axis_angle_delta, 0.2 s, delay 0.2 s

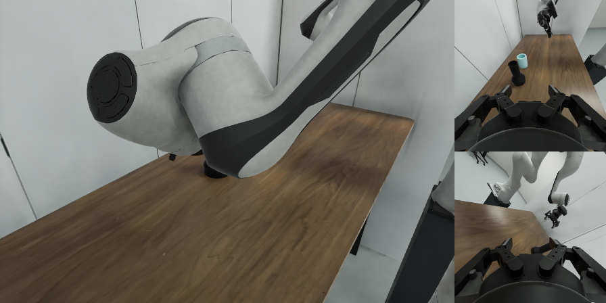R 459 -161 178, -25 93 -27, 53 36 77, 85. L 464 241 177, 24 -77 -59, -97 -24 -8, 85. Camera 129 636 447, 54 -69 -48, -79 -61 -1

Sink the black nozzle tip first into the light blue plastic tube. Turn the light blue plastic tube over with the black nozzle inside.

right position: 3.5 2.4 -3.5; rotation: 0.20 0.62 -0.76 34.9
left position: 3.8 -0.7 -4.1; rotation: -0.97 -0.20 0.16 15.2
